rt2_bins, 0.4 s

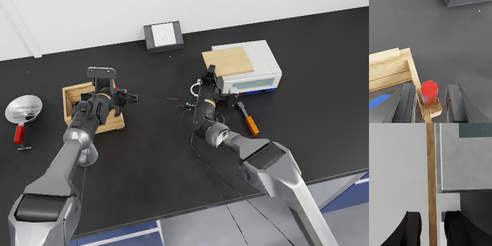R 645 -205 99, 92 -40 0, 0 -1 -100, 19. L 622 106 112, 77 -24 -59, -30 -95 0, 24. Camera 18 34 778, 55 -13 -82, -23 -97 0

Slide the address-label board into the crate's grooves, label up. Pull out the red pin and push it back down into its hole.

0 128 128 128 128 128 128 255 128 129 129 128 128 128 252
